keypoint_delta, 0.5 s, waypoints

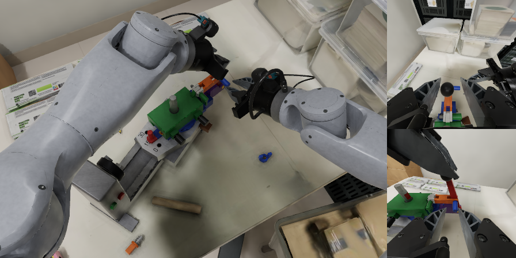R 91 646 449, -58 49 65, 75 0 66, 24. L 59 587 481, 55 67 50, 67 0 -75, 41. Camera 809, 0 89 46, 100 0 0

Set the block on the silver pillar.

R500500500496500497503500503 L473481461506500496489496515
